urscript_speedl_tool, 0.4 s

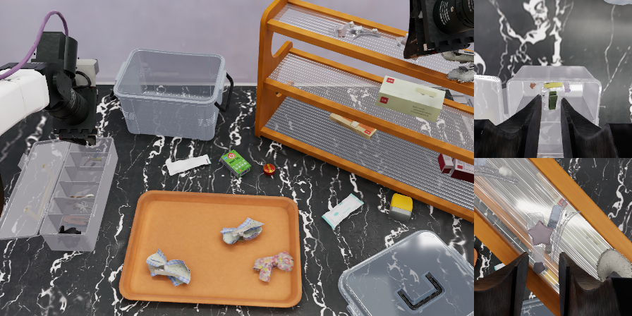R 289 426 597, -18 69 70, 97 0 25, 27. L -295 659 616, 1 85 52, 100 -1 -1, 16. Camera 734, 0 76 65, 100 0 0

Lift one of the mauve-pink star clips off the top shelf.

speedl(in_tool([-0.009, 0.001, 0.006, 0.00, 0.00, 0.00]), a=5) # right
rq_move(183) # right
speedl(in_tool([-0.013, 0.001, 0.032, 0.00, 0.01, 0.00]), a=5) # left
rq_move(217) # left
